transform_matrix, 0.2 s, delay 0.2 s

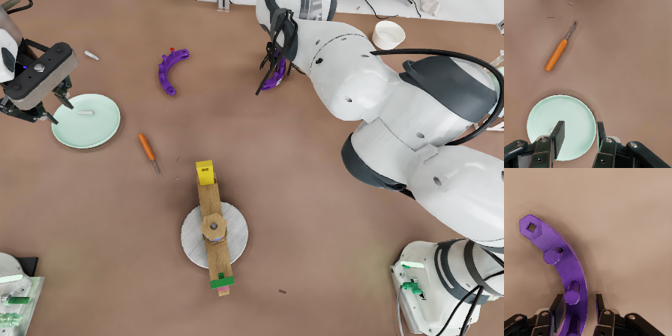R 655 -196 19, -1 -1 -100, -22 -97 1, 41. L 334 352 207, -1 0 -100, -89 46 0, 41. Camera -3 7 706, 38 -11 -92, -4 -99 10
right matrix: 0.975 -0.224 -0.010 0.655 -0.224 -0.974 -0.012 -0.196 -0.007 0.014 -1.000 0.019; gripper: 0.041
left matrix: -0.464 -0.886 -0.006 0.334 -0.886 0.464 -0.003 0.352 0.005 0.004 -1.000 0.207; gripper: 0.041

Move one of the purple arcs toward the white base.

right matrix: 0.975 -0.221 -0.002 0.659 -0.221 -0.975 -0.001 -0.196 -0.002 0.001 -1.000 0.017
left matrix: -0.463 -0.886 -0.006 0.334 -0.886 0.464 -0.003 0.352 0.005 0.003 -1.000 0.207
